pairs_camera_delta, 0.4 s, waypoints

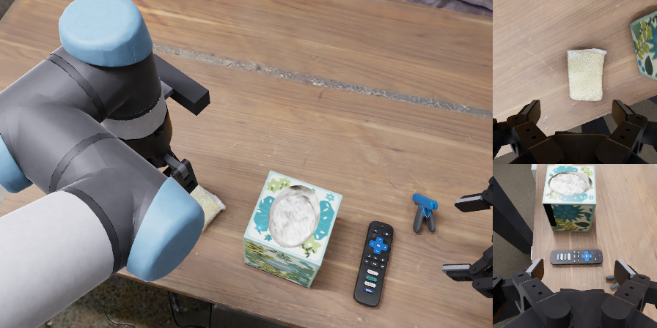R 263 92 594, -53 21 82, 36 -82 44, 85. L -128 16 682, 0 48 87, 77 56 -31, 85. Camera 759, 0 -48 -88

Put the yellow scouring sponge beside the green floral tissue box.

R: position x=+0 y=+0 z=+0 rotation rx=-0.1 ry=+0.0 rz=-0.1 grip=+1 | L: position x=-4 y=-8 z=-10 rotation rx=+0.1 ry=+0.1 rz=-0.1 grip=+1
